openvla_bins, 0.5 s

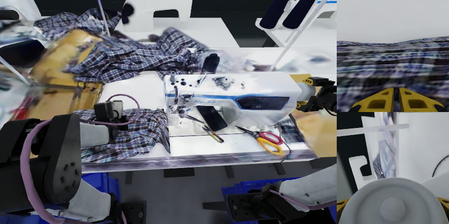R 573 -90 591, -17 -49 86, 0 87 49, 80. L -231 34 668, -5 -18 98, 100 -2 5, 5. Camera 596, 3 -57 -82

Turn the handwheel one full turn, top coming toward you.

124 131 119 201 126 131 178 128 128 128 128 128 128 13
